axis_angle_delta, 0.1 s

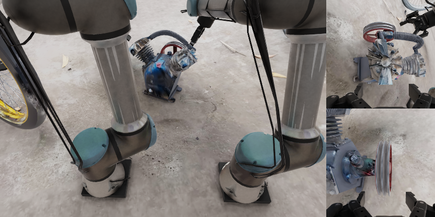R 643 -93 200, -4 39 -92, 93 -31 -17, 80. L 513 221 271, -4 -73 -68, -33 -63 70, 88. Camera -338 5 751, 69 4 -72, 4 -100 -2

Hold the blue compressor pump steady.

right position: -0.2 0.7 -1.7; rotation: 0.15 0.99 0.05 0.4; gripper: 7.0
left position: -0.1 -0.8 -0.7; rotation: -0.89 0.44 -0.13 0.1
